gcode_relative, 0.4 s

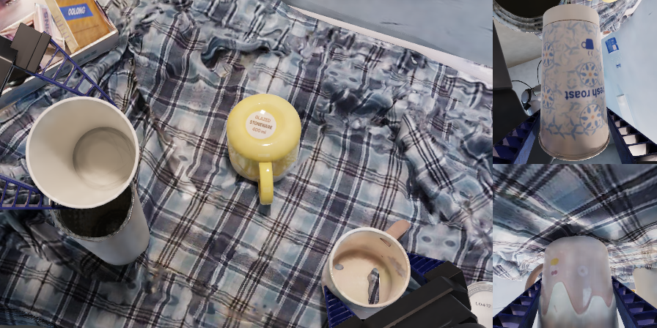R 334 -99 50, 53 46 -71, -65 76 1, 83. L 333 166 299, -9 -90 -43, 94 -22 28, 85. Camera 142 -5 871, 34 7 -94, 19 -98 0

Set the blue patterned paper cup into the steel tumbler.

T1 G91 G1 X0.5 Y0.3 Z0.0 A0.0 B0.0 C0.0 S61.0
T2 G91 G1 X0.6 Y10.1 Z-2.5 A-3.8 B8.1 C5.2 S81.0
